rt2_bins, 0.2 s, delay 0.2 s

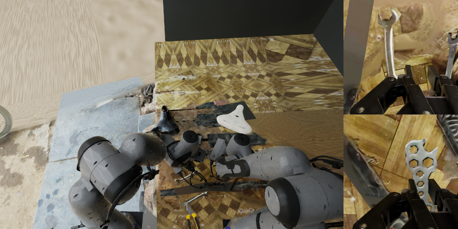R 322 -255 64, -1 0 -100, 89 -47 -1, 26. L 325 -26 69, -2 1 -100, 91 42 -1, 32. Camera -86 19 1214, 55 4 -83, 4 -100 -2

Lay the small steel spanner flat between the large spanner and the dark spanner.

0 128 127 128 128 129 128 254 106 121 128 128 128 129 163
